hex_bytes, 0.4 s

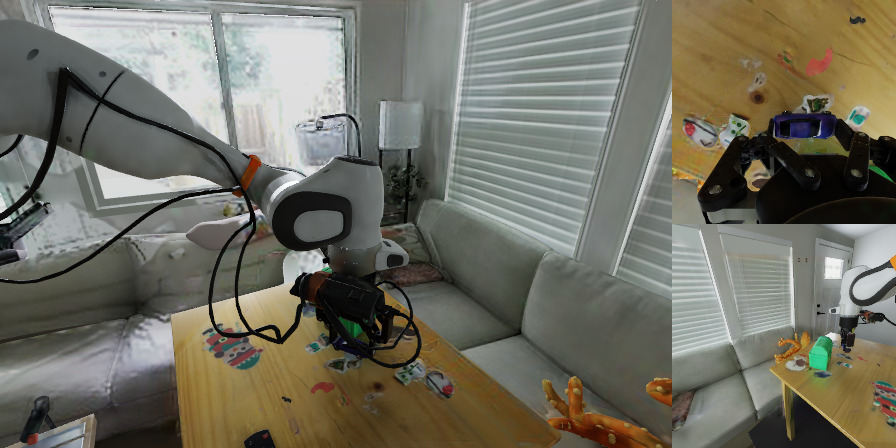R 22 438 488, -2 100 -2, -87 -1 48, 76. Camera 480, -1 37 93, 100 2 0

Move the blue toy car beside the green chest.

7BA93996E80080080096C
